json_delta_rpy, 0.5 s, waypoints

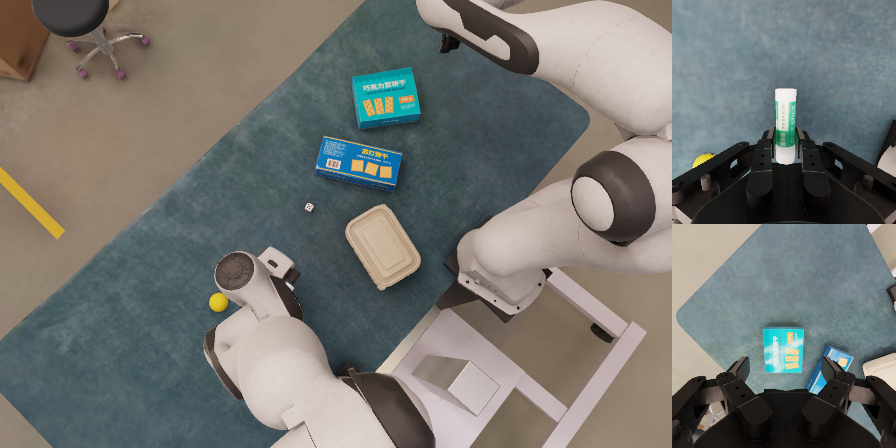R 408 -438 316, 0 0 -100, -81 58 0, 85. L 276 196 69, -13 1 -99, -98 -17 13, 23. Camera 119 156 1233, 16 -16 -97, -71 -71 0

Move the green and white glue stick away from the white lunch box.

{"left": {"position": {"x": 7.0, "y": 39.1, "z": -34.7}, "rotation": {"roll": 1.8, "pitch": 1.3, "yaw": 9.1}, "grip": 0.00}}
